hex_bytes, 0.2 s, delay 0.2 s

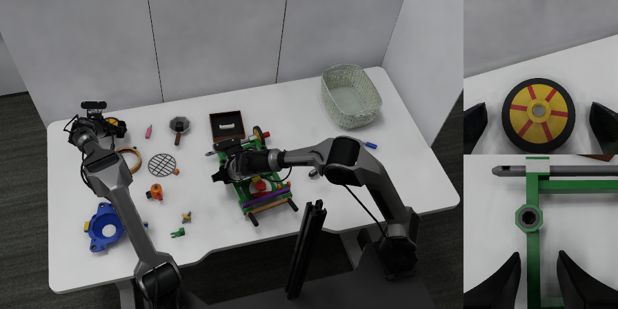R 2 1181 782, -16 88 45, 93 -2 38, 34. L -400 1207 982, 10 71 70, 99 -2 -12, 99. Camera 1231, 0 81 58, 100 0 0

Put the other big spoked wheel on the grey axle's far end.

802803807800800800A6B8047FD805800800800004
